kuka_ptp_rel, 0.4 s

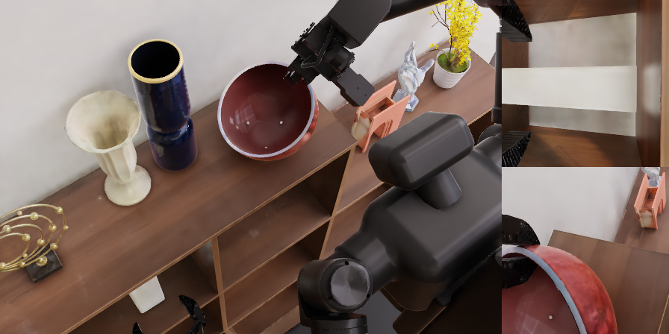R joints -141 -23 111 -104 -6 -31 79, 429 -33 532, 47 -14 -87, -22 94 -27, 13. L joints 62 29 24 -106 42 -30 -16, 267 470 221, 98 -5 -17, -5 -100 0, 105. Camera -169 522 1539, 40 -29 -87, -59 -81 0

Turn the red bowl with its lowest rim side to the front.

R: PTP_REL {A1 6.06, A2 -0.43, A3 -5.10, A4 9.48, A5 12.25, A6 -20.21, A7 -9.26}
R: GRIP(0.0)
